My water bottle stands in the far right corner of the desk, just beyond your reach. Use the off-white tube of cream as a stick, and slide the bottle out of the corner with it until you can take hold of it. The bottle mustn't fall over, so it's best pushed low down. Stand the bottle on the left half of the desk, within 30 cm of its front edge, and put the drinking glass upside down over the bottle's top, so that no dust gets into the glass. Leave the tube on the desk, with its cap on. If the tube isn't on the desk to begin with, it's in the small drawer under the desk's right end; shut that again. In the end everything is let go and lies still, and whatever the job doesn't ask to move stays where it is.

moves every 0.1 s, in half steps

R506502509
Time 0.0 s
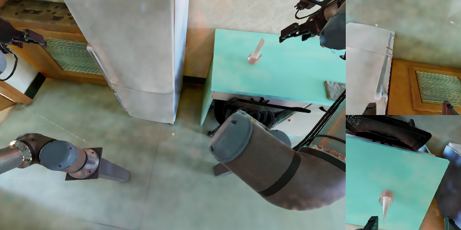C564 R619614385498589546400500494087 L365611377499587549400499499087

R522510533
R544524568500504500500
R567544611
R584566653502508500500
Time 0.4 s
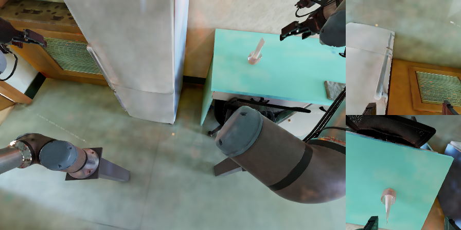C564 R623617392498589546400500495087 L365611377499587549400499499087

R593594687502510500500
R591622712504510499500
R568602669504508499500
R557622675504508499500
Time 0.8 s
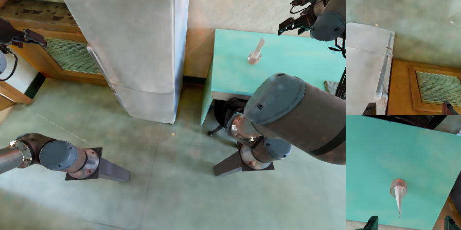C564 R634629415500588547400500499087 L365611377499587549400499499087

R544636673504508499500
R533654677504510499500
R523660668504510499500
R511648644504508501500
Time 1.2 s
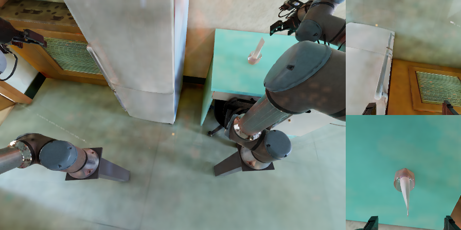C564 R639646435502587548400500503087 L365611377499587549400499499087

R504616609504506501500
R499578571
R499546541
R500524522
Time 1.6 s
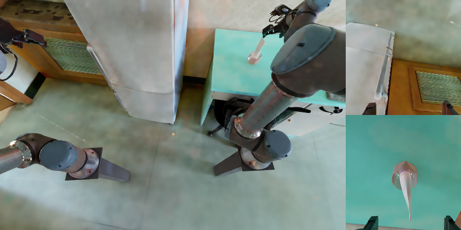C564 R639657445502587550400500505087 L365611377499587549400499499087

R500510510
R501504506
hold
hold
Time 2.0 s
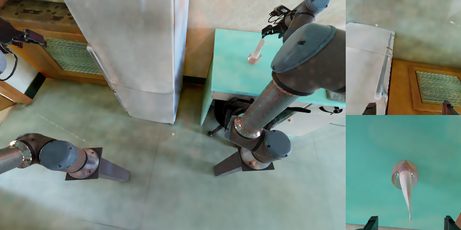C564 R639658446502587550400500505087 L365611377499587549400499499087

hold
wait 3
R499510504500500500465
R500522510500498500465
R499532516500498500465
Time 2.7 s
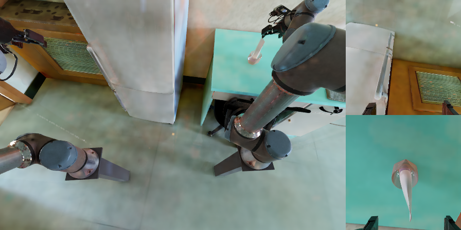C564 R639659447502587550400500505083 L365611377499587549400499499087

R499540518
R499544520498498500473
R499546520498498500489
R500546522
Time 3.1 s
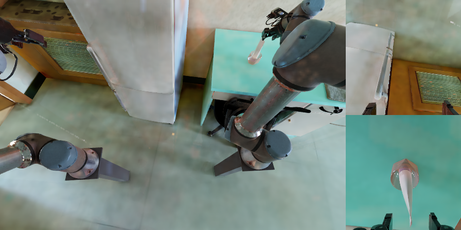C564 R639664449502587550400500504052 L365611377499587549400499499087

R500544522
R500542522500498500488
R500542522500498500488
R500542522500498500488
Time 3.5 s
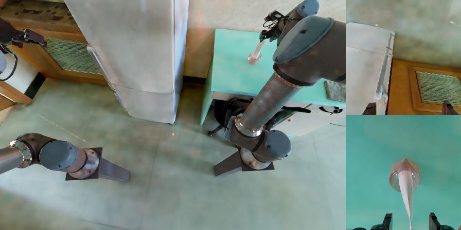C564 R639669452501587549400500503049 L365611377499587549400499499087

R500544524
R500544524500498498493
R500544524
R501536520
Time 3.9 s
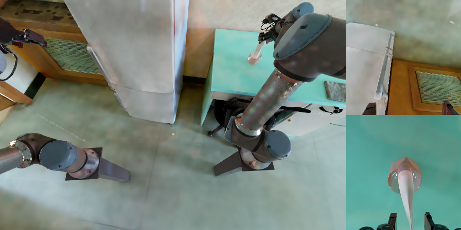C564 R639674455502587549400500503040 L365611377499587549400499499087

R501530518
R500526514
R500522512
R500518510
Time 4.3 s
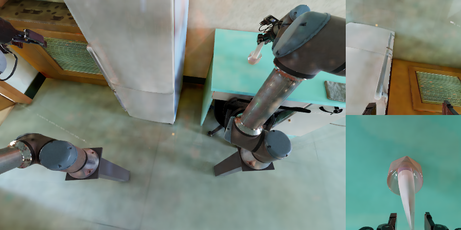C564 R639677457502587549400501502040 L365611377499587549400499499087

R501512506500500500460
R501508504500500500460
R500504502500500500460
hold
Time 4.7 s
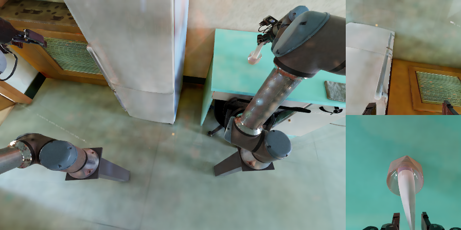C564 R639678457502587549400501502024 L365611377499587549400499499087

R500502500500500500468
R500502500500500500484
R500502500500500500488
R500502500500500502488
R500502498500500502488
hold
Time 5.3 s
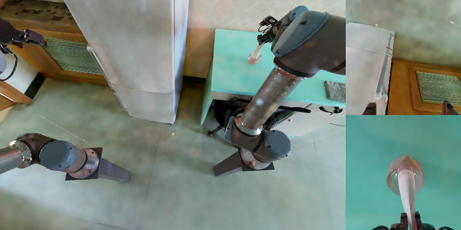C564 R639678458502587550400501502011 L365611377499587549400499499087

hold
hold
hold
R500472498
R500442498
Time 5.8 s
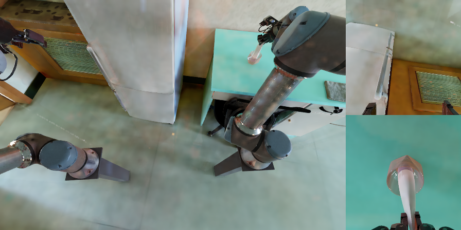C564 R639678457501587550400500502011 L365611377499587549400499499087

R500398498
R502360502
R524346500
R544340499
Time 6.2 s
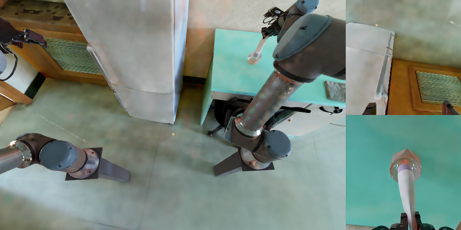C564 R640665458501587549400500502011 L365611377499587549400499499087

R580350495
R608362492
R632372491
R608404492
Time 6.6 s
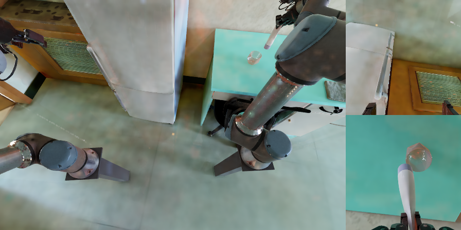C564 R651649457501587549400500502011 L365611377499587549400499499087

R616408491
R622408490
R636402490
R648398490
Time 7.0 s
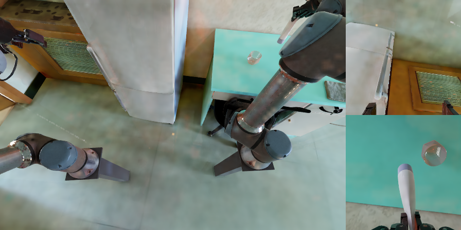C564 R666638456501587549400500502011 L365611377499587549400499499087

R618418491
R620416491
R624414492
R638406492
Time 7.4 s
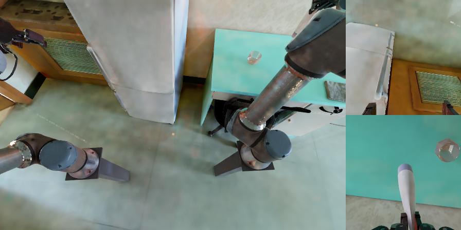C564 R681627455501587550400500502011 L365611377499587549400499499087

R650398490
R618420491
R620418491
R624416490
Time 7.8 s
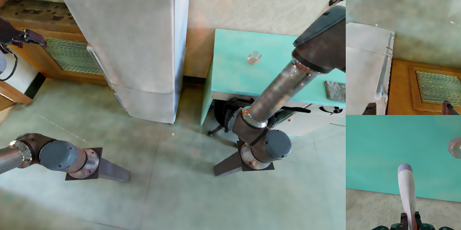C564 R697617454501587550400500502011 L365611377499587549400499499087

R636406490
R648398490
R616420491
R620418491
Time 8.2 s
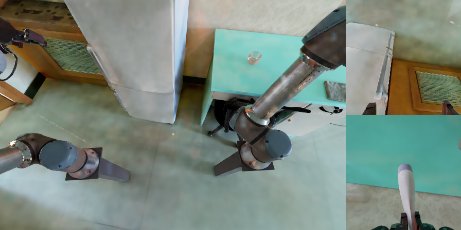C564 R713606453501587550400500502011 L365611377499587549400499499087

R584442492
R558460495
R534476495
R516488497
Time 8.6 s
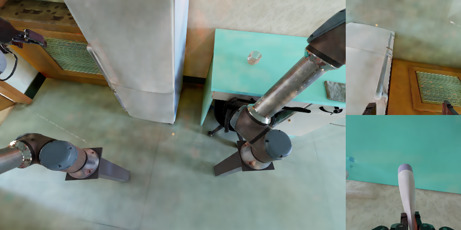C564 R722601453501587550400500502011 L365611377499587549400499499087

R508492499
R504496499
R502496500
hold
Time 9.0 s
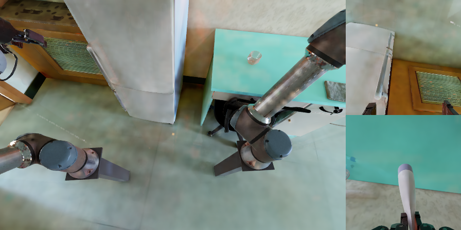C564 R722600453501587550400500502011 L365611377499587549400499499087

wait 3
R500502500
R504506501501498496490
R513512506501494494490
R524518510502488489490
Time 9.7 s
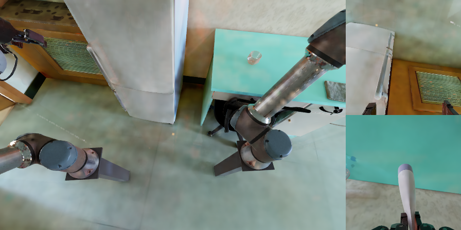C564 R723601453501587550400501501011 L365611377499587549400499499087

R536522512504482485490
R549532516505476481490
R560544521504470477490
R569550523506466473490
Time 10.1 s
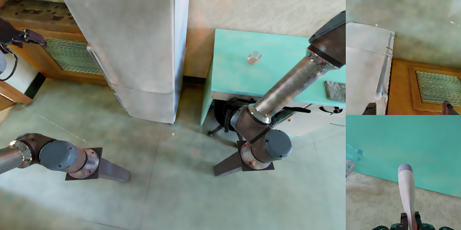C564 R728604455503586552401508492011 L365611377499587549400499499087

R579556526507462468490
R588564528506458465490
R594572529508454460490
R600578528507450456490
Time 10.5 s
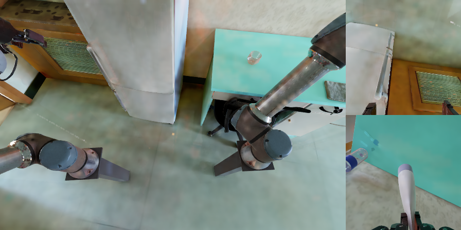C564 R738611458506583555406523476011 L365611377499587549400499499087

R606586527506446452490
R609592525506444448490
R613596522505440444490
R615602520505440442490
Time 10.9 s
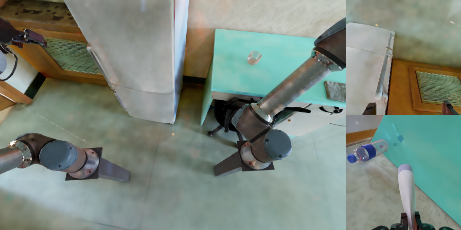C564 R751621461510580559421542456011 L365611377499587549400499499087

R616606515502438439490
R618610513502436437490
R617614509501436433490
R614618504499436431490
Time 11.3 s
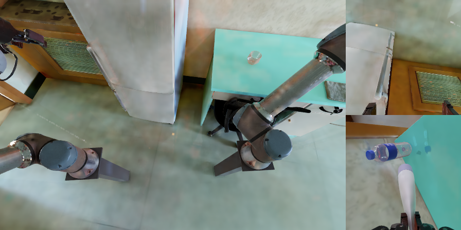C564 R765634463514576563448560439011 L365611377499587549400499499087

R611622500499436429490
R609624494498438427490
R604624491496438426490
R601626486494438424490
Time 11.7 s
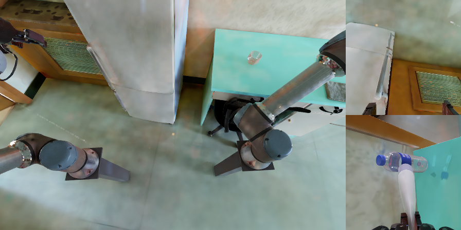C564 R778649463519571567486570430011 L365611377499587549400499499087

R594624483494440424490
R590624479491442422490
R583622476489444423490
R579622473490446425490
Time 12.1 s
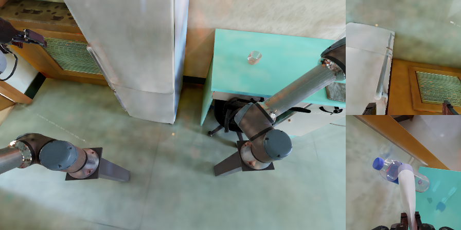C564 R789663461525566571526566429011 L365611377499587549400499499087

R572618470488448425490
R566616469488450427490
R559610466486454429490
R553606465487456431490
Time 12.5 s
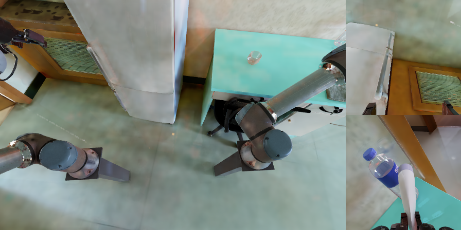C564 R797677457529562573558549435011 L365611377499587549400499499087

R547600466487460435490
R541596467486462439490
R535588468487466443490
R531582469487468447490
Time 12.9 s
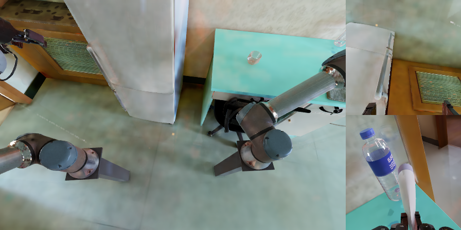C564 R803688453533558575578528444011 L365611377499587549400499499087

R525574470488472451490
R522566472489476455490
R518558475490480461490
R515548479493484469490
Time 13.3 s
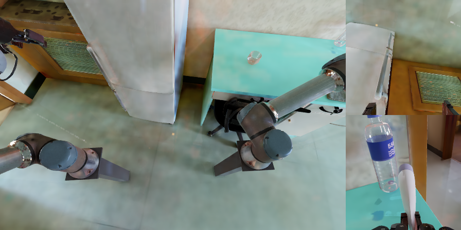C564 R806696450535555576587510452011 L365611377499587549400499499087

R512538484494486475490
R508528489495490483490
R505518493496494488490
R501512496499496494490
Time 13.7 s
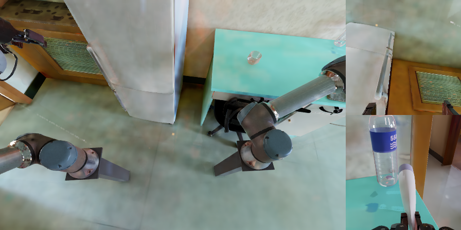C564 R807699448537553576590501456011 L365611377499587549400499499087

R502508498
R500506498
R500504498
hold
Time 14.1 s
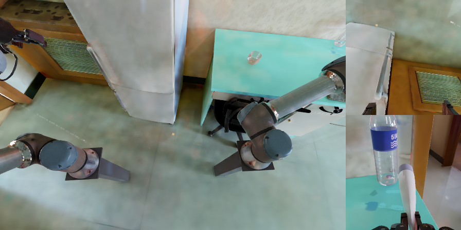C564 R807700448536553577590500457011 L365611377499587549400499499087

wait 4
R504506510498500500490
R509512519496500503490
R513518528494500503490
R516520536492500503490
R517522540492500503490
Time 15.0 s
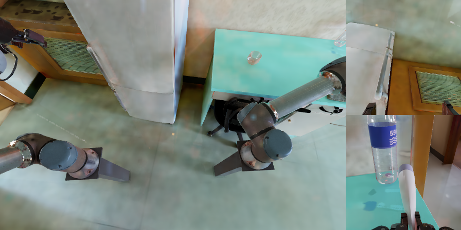C564 R808702450536555576590501457011 L365611377499587549400499499087

R516520538492500503490
R516520538492500503490
R517518540494500503490
R519518541494500501490
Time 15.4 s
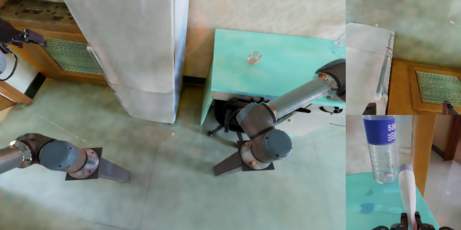C564 R810705455535557574590501457011 L365611377499587549400499499087

R519518541494500501490
R516514536
R516512536
R516508538
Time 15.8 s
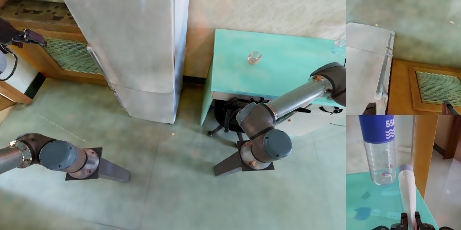C564 R812707459535559573590500457011 L365611377499587549400499499087

R517506542
R514504538
R503502532
R490502526
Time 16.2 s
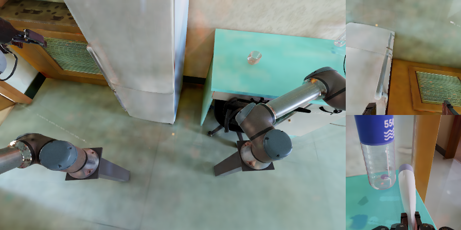C564 R814708463535559573590500457011 L365611377499587549400499499087

R478500526500492500490
R470500529500484500490
R465498534500476500490
R470498529500480500490
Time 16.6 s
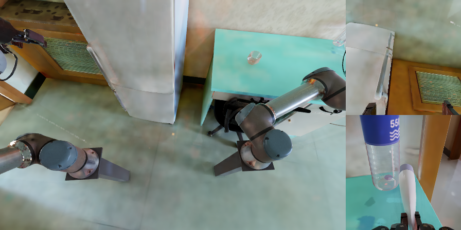C564 R811708466531559574592500461011 L365611377499587549400499499087

R468498528500478500490
R466498526500480500490
R462498528500478500490
R466498526500480500490
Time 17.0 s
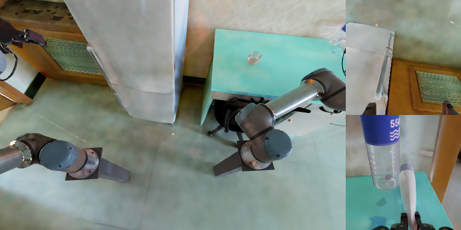C564 R808708469524559577595500470011 L365611377499587549400499499087

R463498524500478500490
R461498523500478500490
R457498521500476500490
R462498518500480500490
